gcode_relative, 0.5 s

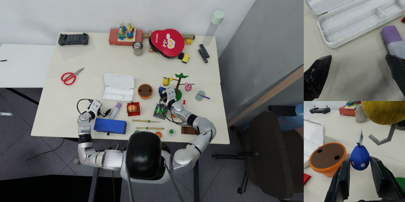R 411 -53 96, 80 54 -28, 53 -84 -10, 29. L 312 299 36, 71 -40 -58, -53 -84 -7, 83. Camera -5 -18 1004, 35 2 -94, 6 -100 0

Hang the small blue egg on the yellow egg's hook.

T1 G91 G1 X0.9 Y-0.4 Z0.5 A0.2 B0.2 C-0.6 S0.0
